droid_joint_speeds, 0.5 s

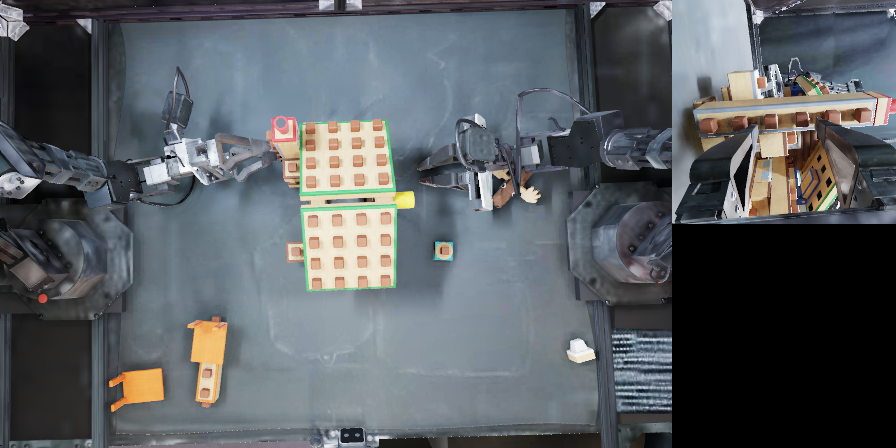R joints -43 10 61 123 46 -155, 128 -133 29, -5 84 -53, -100 0 9, 14. L joints 41 21 67 -153 87 89, 155 120 111, 22 -97 0, 0 0 100, 57. Camera -8 15 856, 7 1 -100, -3 -100 -1

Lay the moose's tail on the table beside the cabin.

[0.72, -0.88, 0.27, -0.94, -0.51, 1.53, 0.31, -0.19, -0.87, 0.14, 0.54, -0.73, 0.08, 0.11]
